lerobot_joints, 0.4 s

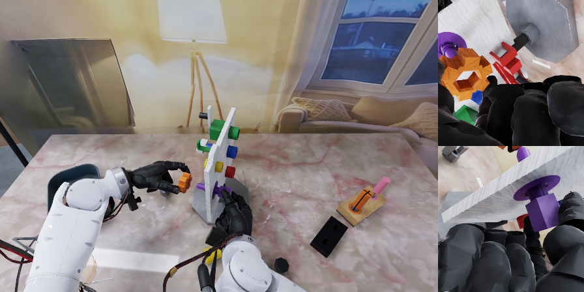R joints -84 -69 36 -104 52 -8 -66, 449 -30 179, 86 29 42, -46 10 88, 29, tips -15 -129 180, -15 -173 183, -18 -134 104, -4 -136 98, 14 -135 95. L joints 72 -79 -94 -70 24 -33 -52, 484 92 172, -33 -94 1, 90 -32 -31, 48, tips -1 120 199, 1 184 188, 1 131 108, 14 131 99, 30 132 94. Camera 91 -13 720, 71 0 -71, 1 -100 0
{"right_j1.pos": -84.1, "right_j2.pos": -68.8, "right_j3.pos": 35.7, "right_j4.pos": -104.0, "right_j5.pos": 51.6, "right_j6.pos": -8.3, "right_j7.pos": -65.7, "right_grip.pos": 31, "right_thumb_x.pos": -15.4, "right_thumb_y.pos": -128.8, "right_thumb_z.pos": 180.3, "right_index_x.pos": -14.5, "right_index_y.pos": -172.9, "right_index_z.pos": 183.4, "right_middle_x.pos": -17.8, "right_middle_y.pos": -134.2, "right_middle_z.pos": 104.3, "right_ring_x.pos": -4.0, "right_ring_y.pos": -136.1, "right_ring_z.pos": 98.0, "right_little_x.pos": 13.6, "right_little_y.pos": -134.6, "right_little_z.pos": 95.3, "left_j1.pos": 72.0, "left_j2.pos": -79.2, "left_j3.pos": -94.1, "left_j4.pos": -70.5, "left_j5.pos": 23.9, "left_j6.pos": -32.7, "left_j7.pos": -52.3, "left_grip.pos": 51, "left_thumb_x.pos": -1.3, "left_thumb_y.pos": 119.8, "left_thumb_z.pos": 199.3, "left_index_x.pos": 1.5, "left_index_y.pos": 184.2, "left_index_z.pos": 187.7, "left_middle_x.pos": 0.8, "left_middle_y.pos": 130.7, "left_middle_z.pos": 108.3, "left_ring_x.pos": 13.9, "left_ring_y.pos": 130.8, "left_ring_z.pos": 98.7, "left_little_x.pos": 30.1, "left_little_y.pos": 131.7, "left_little_z.pos": 94.1}

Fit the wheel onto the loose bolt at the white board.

{"right_j1.pos": -83.2, "right_j2.pos": -70.7, "right_j3.pos": 34.9, "right_j4.pos": -102.4, "right_j5.pos": 50.8, "right_j6.pos": -7.9, "right_j7.pos": -66.4, "right_grip.pos": 0, "right_thumb_x.pos": -15.7, "right_thumb_y.pos": -129.1, "right_thumb_z.pos": 180.2, "right_index_x.pos": -14.6, "right_index_y.pos": -173.0, "right_index_z.pos": 183.4, "right_middle_x.pos": -17.9, "right_middle_y.pos": -134.2, "right_middle_z.pos": 104.3, "right_ring_x.pos": -4.0, "right_ring_y.pos": -136.0, "right_ring_z.pos": 98.0, "right_little_x.pos": 13.6, "right_little_y.pos": -134.6, "right_little_z.pos": 95.3, "left_j1.pos": 72.0, "left_j2.pos": -79.2, "left_j3.pos": -94.1, "left_j4.pos": -70.5, "left_j5.pos": 23.9, "left_j6.pos": -32.7, "left_j7.pos": -52.3, "left_grip.pos": 2, "left_thumb_x.pos": -1.4, "left_thumb_y.pos": 119.7, "left_thumb_z.pos": 199.3, "left_index_x.pos": 1.3, "left_index_y.pos": 184.4, "left_index_z.pos": 187.7, "left_middle_x.pos": 0.8, "left_middle_y.pos": 130.7, "left_middle_z.pos": 108.3, "left_ring_x.pos": 13.9, "left_ring_y.pos": 130.8, "left_ring_z.pos": 98.7, "left_little_x.pos": 30.1, "left_little_y.pos": 131.7, "left_little_z.pos": 94.0}
